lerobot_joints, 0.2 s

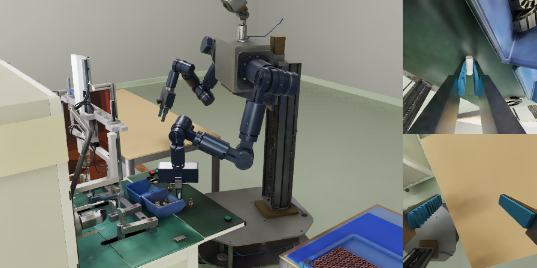R joints 110 -65 58 130 25 -115 -134, 380 -422 121, 31 2 -95, 0 -100 -2, 92. L joints -102 -89 111 -103 -23 111 -104, 441 313 15, -7 -27 -96, 96 -27 0, 10. Torso joints 540. Base. Camera 797 2010 917, -24 -91 -34, -97 26 0
{"right_j1.pos": 109.5, "right_j2.pos": -65.3, "right_j3.pos": 57.9, "right_j4.pos": 130.1, "right_j5.pos": 25.0, "right_j6.pos": -114.9, "right_j7.pos": -134.0, "right_grip.pos": 100, "left_j1.pos": -102.0, "left_j2.pos": -88.7, "left_j3.pos": 111.3, "left_j4.pos": -103.1, "left_j5.pos": -23.2, "left_j6.pos": 110.5, "left_j7.pos": -104.1, "left_grip.pos": 11, "t1.pos": 540.1, "forward.pos": 0.0, "left.pos": 0.0, "turn_left.pos": 0.0}

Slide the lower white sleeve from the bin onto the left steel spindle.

{"right_j1.pos": 109.5, "right_j2.pos": -65.3, "right_j3.pos": 57.9, "right_j4.pos": 130.1, "right_j5.pos": 25.0, "right_j6.pos": -114.9, "right_j7.pos": -134.0, "right_grip.pos": 100, "left_j1.pos": -102.3, "left_j2.pos": -88.7, "left_j3.pos": 111.5, "left_j4.pos": -102.7, "left_j5.pos": -23.2, "left_j6.pos": 110.7, "left_j7.pos": -104.1, "left_grip.pos": 0, "t1.pos": 540.1, "forward.pos": 0.0, "left.pos": 0.0, "turn_left.pos": 0.0}
